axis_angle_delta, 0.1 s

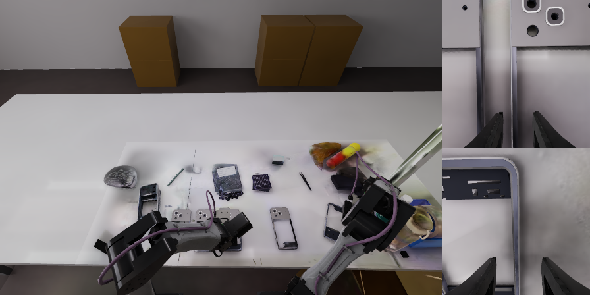R 263 -526 25, -2 2 -100, -47 -88 -1, 35. L 224 -12 26, 43 -1 -90, 0 -100 1, 23. Camera -88 -1 843, 69 -1 -72, -2 -100 0

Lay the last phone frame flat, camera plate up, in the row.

right position: -0.1 0.2 -0.7; rotation: -0.07 0.01 1.00 0.7; gripper: 3.6
left position: 0.6 -0.9 3.2; rotation: -0.87 -0.50 0.00 5.8; gripper: 2.4
